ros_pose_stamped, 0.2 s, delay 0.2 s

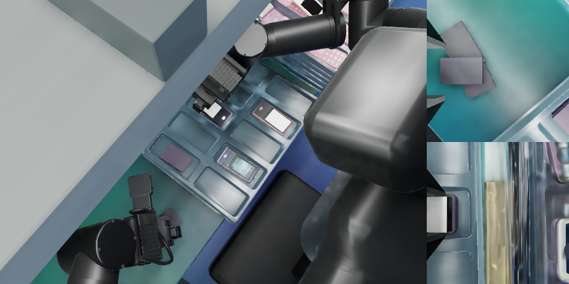R 411 -101 35, 21 2 -98, -1 -100 -2, 41. L 269 250 65, 1 -6 -100, -66 -75 4, 57. Camera 146 206 944, 18 -24 -95, -80 -60 0
right_pose: {position: {x: 0.4108, y: -0.1011, z: 0.0348}, orientation: {x: -0.994, y: 0.005, z: -0.108, w: 0.010}}
right_gripper: {position: 0.0413}
left_pose: {position: {x: 0.2690, y: 0.2503, z: 0.0650}, orientation: {x: 0.935, y: -0.354, z: 0.015, w: 0.027}}
left_gripper: {position: 0.0569}

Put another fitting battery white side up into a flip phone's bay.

right_pose: {position: {x: 0.4093, y: -0.0994, z: 0.0352}, orientation: {x: -0.994, y: 0.005, z: -0.108, w: 0.011}}
right_gripper: {position: 0.0543}
left_pose: {position: {x: 0.2692, y: 0.2505, z: 0.0652}, orientation: {x: 0.935, y: -0.354, z: 0.015, w: 0.027}}
left_gripper: {position: 0.0579}
